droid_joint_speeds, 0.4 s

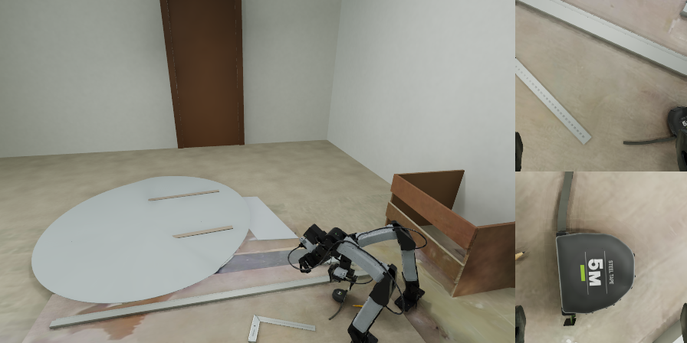R joints 42 106 79 -57 -16 -68, 242 49 128, -11 28 -95, 94 35 -1, 98. L joints 13 77 96 -83 7 12, 277 272 353, 44 -2 -90, -1 -100 2, 98. Camera -350 1040 1242, 73 -55 -40, -60 -80 0

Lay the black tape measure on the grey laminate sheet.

[0.08, 0.10, -0.19, 0.36, 0.00, 0.00, 0.00, 0.00, 0.00, 0.00, 0.00, 0.00, 0.00, 0.00]
